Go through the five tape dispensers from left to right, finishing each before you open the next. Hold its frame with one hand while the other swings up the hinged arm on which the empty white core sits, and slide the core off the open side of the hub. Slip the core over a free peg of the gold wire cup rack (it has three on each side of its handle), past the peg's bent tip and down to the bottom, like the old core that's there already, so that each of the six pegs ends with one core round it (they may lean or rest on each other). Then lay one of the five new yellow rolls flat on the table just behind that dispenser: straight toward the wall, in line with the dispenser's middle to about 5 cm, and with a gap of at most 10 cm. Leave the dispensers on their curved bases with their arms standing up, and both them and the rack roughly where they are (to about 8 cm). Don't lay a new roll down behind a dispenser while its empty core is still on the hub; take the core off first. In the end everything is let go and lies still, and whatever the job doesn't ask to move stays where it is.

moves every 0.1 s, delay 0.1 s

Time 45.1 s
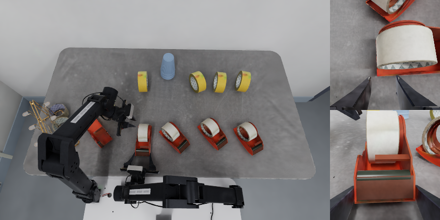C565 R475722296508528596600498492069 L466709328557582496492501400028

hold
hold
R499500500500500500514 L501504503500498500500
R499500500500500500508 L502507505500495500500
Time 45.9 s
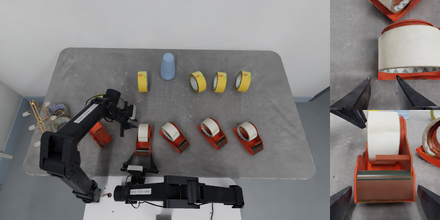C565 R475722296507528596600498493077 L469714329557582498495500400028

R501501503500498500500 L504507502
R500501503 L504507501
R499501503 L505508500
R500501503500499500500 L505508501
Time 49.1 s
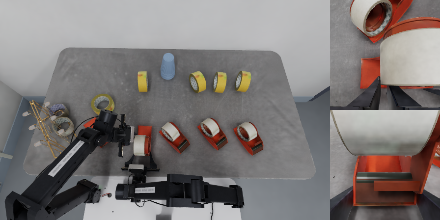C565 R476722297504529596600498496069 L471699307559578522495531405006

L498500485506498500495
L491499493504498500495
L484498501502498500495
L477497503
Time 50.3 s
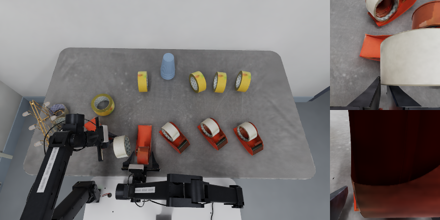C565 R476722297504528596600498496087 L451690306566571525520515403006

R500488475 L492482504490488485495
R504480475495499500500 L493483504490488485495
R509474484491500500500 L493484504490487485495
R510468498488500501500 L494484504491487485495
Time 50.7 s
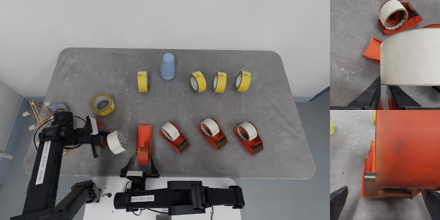C565 R476714290503532595600498497087 L447686308573563526537496407006

R510467504486498500500 L494485505491487485495
R506469509486496499495 L495485506491487485495
R503470511487495498495 L495485505490487486495
R500472514489494498495 L495485505490487486495
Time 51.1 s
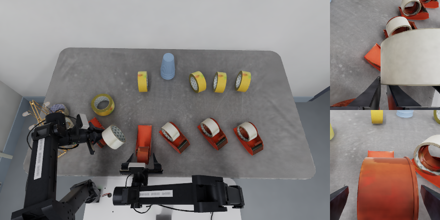C565 R478701292500546589600499500083 L444682309578555531550476417006

R499472517490494498500 L495486505490486485495
R496473521492492498495 L495487505490486485495
R494474523493491498500 L494488505490487485495
R492478527494489499493 L494488504490487485495
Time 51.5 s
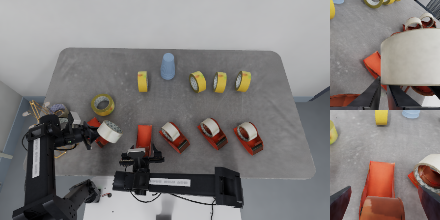C565 R478691301495556583600496508077 L441679311580546537558455432006

R491481529495487499495 L494488504490487486495
R490485531497484500493 L494488504490487486495
R490489532499482500495 L493489504490487485495
R489491533502481500492 L492489503490487485495
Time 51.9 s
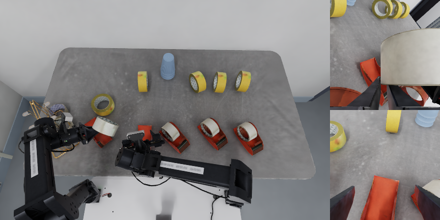C565 R477686313483560578597495524069 L438676312581539544559436450006

R489492534504480500494 L491488503490487485495
R490493534506480499493 L490488503490488485495
R491492535508480499495 L489489503490488485495
R492490535510480499493 L488489503490488486495
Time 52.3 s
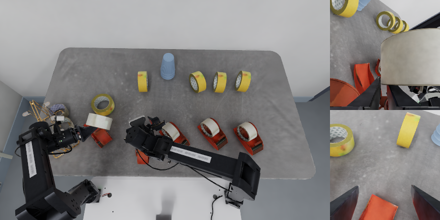C565 R476687327469557576589490544059 L434674312579533552552420471006

R493488535511480499495 L487488504490487486495
R494488535513481498493 L486488503491487486495
R494490534514481497495 L486488503491487486495
R496493534514481496493 L485488503491488485495
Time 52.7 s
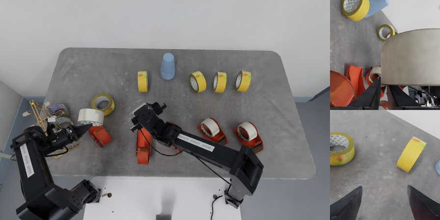C565 R476685341455550574577479560051 L429672313575528560540409492006

R498492534515481496495 L484488503491488485495
R500491534516481496495 L484489501491488486495
R500492532516482495500 L484489501491488486495
R502492532516482495500 L483489501491487486495
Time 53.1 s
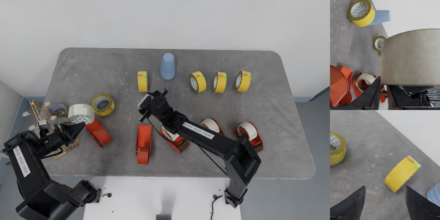C565 R478686355444543571561462570044 L423669314569524568523403511006

R503491532517482496500 L482490500492487486495
R506494531518483495500 L482490499492487486495
R506496529518483495500 L482490499491488485495
R507499527518483495500 L482491498491488485495
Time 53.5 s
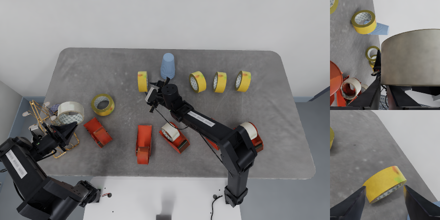C565 R482687368435536567543445572044 L416667313562522575502404527006

R509500526518483495500 L482492498492488485495
R511503523518484494500 L481492497492487486495
R511506521519484494500 L481492496492487486495
R510509519519484494500 L481493495491488486495
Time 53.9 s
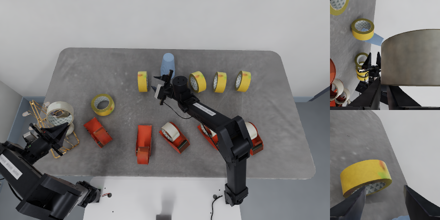C565 R488691378426530561525429566044 L409666312553522582478410538006

R510510518519484494500 L482494495491488485495
R505511517519484494500 L482495494490488486495
R501511516519484495500 L482496493490488486495
R491511514517484495500 L482497493490488486495
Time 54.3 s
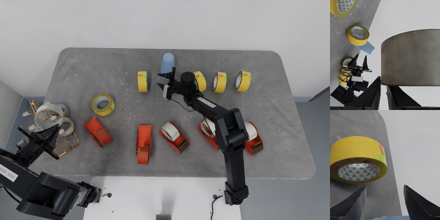C565 R492698386419526553507415552044 L402664310544523587455421543006

R485510514515485496500 L483498493490488486495
R479507511510490498500 L483498493490488486495
R478506508504494499500 L482498492490488486495
R484501502502497500500 L482498492489489486495
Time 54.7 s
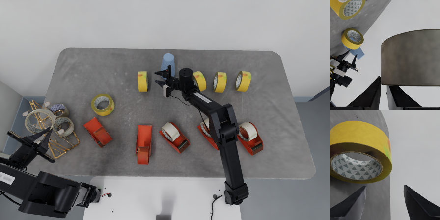C565 R486702392415523547498409541044 L395664307535527590435438544006

R492499499 L482499492489489486495
R499498500 L483499492489488486495
L483500492489488486495
L482501492488488486495
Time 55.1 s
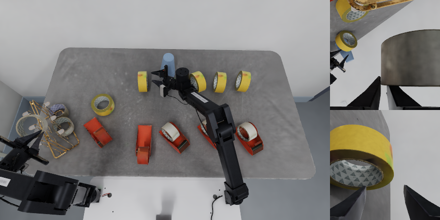C565 R484703392414523546497409541044 L388664304527534590419458541006

L482502491488488486495
R499498499 L483502491489489488495
R499498499 L485503492491490489495
L488502493492492492495
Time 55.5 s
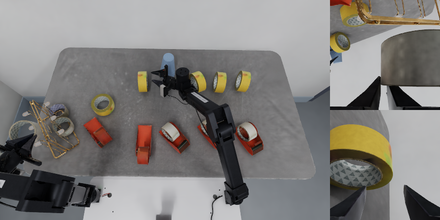C565 R484702392414523546497408540044 L382665301522542588408479533006

L491502494494494494495
L493502494495495495495
L493503494495495495495
L494502494495495495495
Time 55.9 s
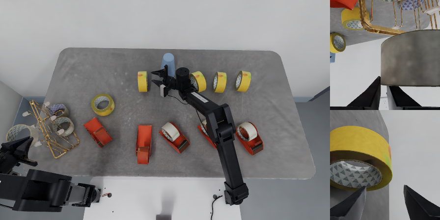C565 R484702392414522545497408540044 L379666299520547586405489528006

L494502494495496495495
L495501495496497496495
L497500497498498498495
L499499499
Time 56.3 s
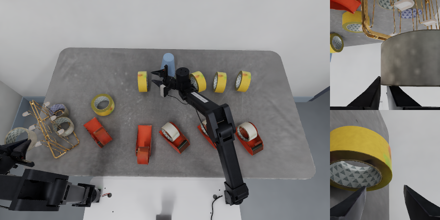C565 R484702392414522545497408540044 L377667298519549585403495525006

hold
hold
hold
hold
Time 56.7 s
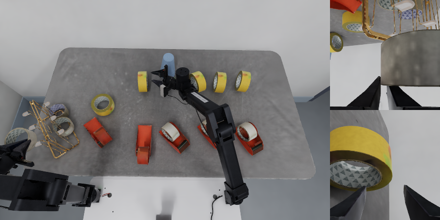C565 R484702392414522545497408540044 L377667298519549585403496524006

hold
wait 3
R490502505499499500500 L502509500500500498495
R481503511 L504518501500499496495
R476507510 L503524501500500496495
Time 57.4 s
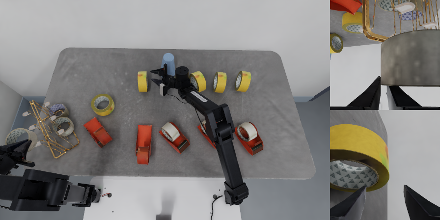C565 R481701395413521545498408539044 L378670297519550585403498524006

R477509508 L502525501500502498495
R482508508 L501528499500505499495
R487507507 L501530497500507501495
R491506505499500499460 L503534495500511501495
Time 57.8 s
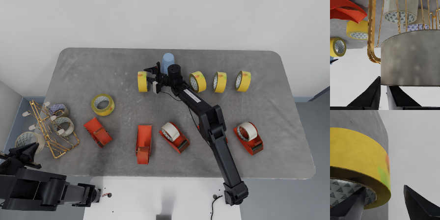C565 R473704398413522544497408540044 L379681297525549583404501528006

R494505503499500499460 L505536493501513502495
R496504501499500499471 L506531493501512502495
R497502500500501500481 L506531494501513502495
R497502500500501500481 L506535494501514501495
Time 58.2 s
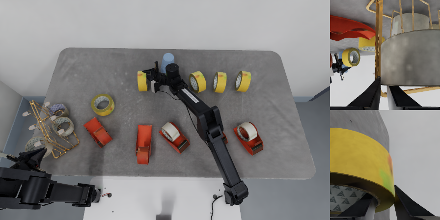C565 R472704399413522544497409541019 L380693294536549579409500542006

R498502500500501500481 L506528495500511501495
R503490499 L504522498501509502495
R507481500 L502520499501508501495
R508478500 L502518499500507500495
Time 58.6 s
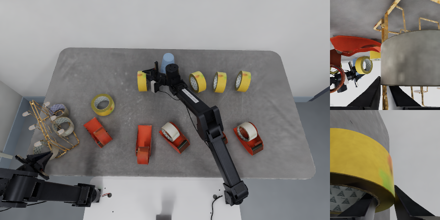C565 R473704398413524543497410543019 L381704293545549574415499552006

R506476500504498497490 L502516500500506500495
R503479499506497494490 L501515501501505499495
R501482497506496493490 L501514501501504499495
R500483497506496494490 L501511501500504500495
